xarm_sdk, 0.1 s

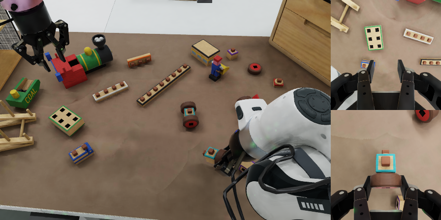R 324 -103 67, 18 27 -95, 88 -48 3, 52. L 480 356 251, 0 0 -100, 80 -60 0, 45. Camera -7 -2 703, 61 9 -79, 9 -100 -4
right.set_servo_cartesian([323.7, -102.8, 67.3, 178.1, -19.0, 62.2])
right.set_gripper_position(501)
left.set_servo_cartesian([480.3, 355.5, 251.2, -179.9, 0.2, 52.9])
left.set_gripper_position(439)

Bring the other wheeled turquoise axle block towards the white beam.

right.set_servo_cartesian([360.6, -115.5, 88.4, 171.9, -10.6, 67.7])
right.set_gripper_position(114)
left.set_servo_cartesian([480.5, 355.7, 251.1, -179.9, 0.2, 52.9])
left.set_gripper_position(435)
